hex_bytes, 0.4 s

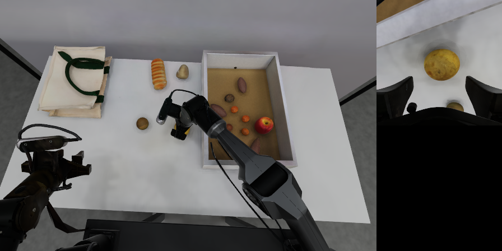R -27 680 263, -20 96 17, -37 9 -93, 84. L -323 514 106, -15 78 60, -98 -21 3, 45. Camera 758, 0 94 35, 100 0 0

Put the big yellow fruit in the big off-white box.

84B8119407F9806807257800800800800800800898
